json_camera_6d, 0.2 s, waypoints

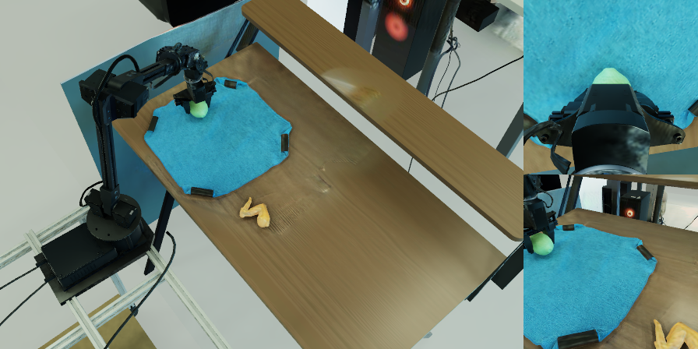R -149 -161 1263, 1 54 84, -90 37 -23, 41. Camera 980, 0 -56 -83
{"arm": {"position": [-0.149, -0.161, 1.263], "rotation": [0.435, 0.755, -0.491, -0.900, 0.368, -0.233], "gripper": 0.041}}

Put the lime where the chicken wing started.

{"arm": {"position": [-0.147, -0.162, 1.260], "rotation": [0.435, 0.756, -0.489, -0.901, 0.369, -0.230], "gripper": 0.028}}
